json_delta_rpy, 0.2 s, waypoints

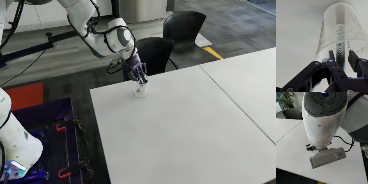R 583 220 98, 26 -43 -86, 85 53 -1, 31. Camera 297 -445 761, 26 65 -71, 93 -36 1

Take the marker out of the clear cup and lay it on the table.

{"arm": {"position": {"x": 4.7, "y": 1.3, "z": -4.2}, "rotation": {"roll": 0.5, "pitch": 0.0, "yaw": 0.0}, "grip": 0.00}}
